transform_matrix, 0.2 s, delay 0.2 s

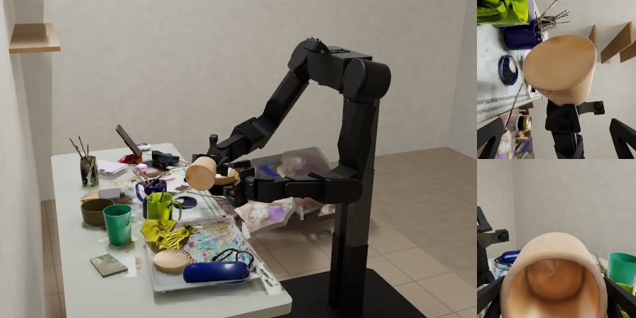R 510 39 178, 53 82 21, 84 -55 2, 84. L 468 147 168, 47 -88 -8, -4 -11 99, 99. Camera 990 1686 833, -32 -88 -34, -94 34 0
right matrix: -0.132 0.835 0.534 0.510 -0.168 -0.550 0.818 0.039 0.977 0.018 0.213 0.178; gripper: 0.084
left matrix: 0.880 -0.044 0.473 0.468 0.466 -0.114 -0.878 0.147 0.092 0.993 -0.080 0.168; gripper: 0.099

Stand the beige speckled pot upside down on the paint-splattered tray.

right matrix: -0.184 0.835 0.518 0.507 -0.280 -0.550 0.787 0.046 0.942 0.000 0.335 0.173; gripper: 0.043
left matrix: 0.905 0.021 0.426 0.476 0.425 0.035 -0.905 0.139 -0.033 0.999 0.023 0.172
